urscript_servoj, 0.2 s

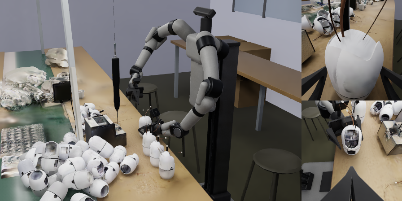R joints -42 72 -75 -104 33 -23 -41, 328 -121 146, 4 86 -50, 100 -5 0, 0. L joints -29 46 -86 -83 32 -40 -6, 333 24 53, 40 -88 -24, -91 -41 0, 89. Camera 930 1692 857, -33 -88 -34, -94 35 0
servoj([-0.7264, 1.2567, -1.3117, -1.8108, 0.5726, -0.3941, -0.7172]) # right
rq_move(255) # right
servoj([-0.5098, 0.8104, -1.4972, -1.4415, 0.5568, -0.7033, -0.0965]) # left
rq_move(3) # left

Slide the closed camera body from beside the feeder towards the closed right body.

servoj([-0.7225, 1.2841, -1.2971, -1.7829, 0.5845, -0.4380, -0.7484]) # right
servoj([-0.5169, 0.8493, -1.5098, -1.4598, 0.5522, -0.7278, -0.0985]) # left
rq_move(0) # left
